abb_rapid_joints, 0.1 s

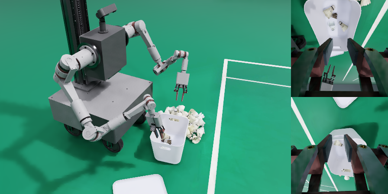R joints 146 -70 -134 -89 52 101 133, 553 -170 313, 19 18 -97, -98 -4 -20, 25. L joints -114 -78 122 -116 -44 103 -153, 542 180 381, 9 -46 -88, 98 21 0, 31. Torso joints 26. Base. Camera 1042 -1271 1435, -39 73 -56, 88 47 0
T_ROB_R: MoveAbsJ [145.6,-69.6,-134.3,-89.1,52.2,101.4,133.0], vmax, fine, tool0;
T_ROB_R: g_MoveTo 24.8;
T_ROB_L: MoveAbsJ [-113.6,-77.7,121.9,-116.3,-44.0,103.3,-153.4], vmax, fine, tool0;
T_ROB_L: g_MoveTo 30.6;
Set_torso [26.4];
Set_base [0.0,0.0,0.0];

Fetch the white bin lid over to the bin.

T_ROB_R: MoveAbsJ [143.6,-66.7,-135.6,-88.0,53.6,97.4,126.8], vmax, fine, tool0;
T_ROB_R: g_MoveTo 24.0;
T_ROB_L: g_MoveTo 30.1;
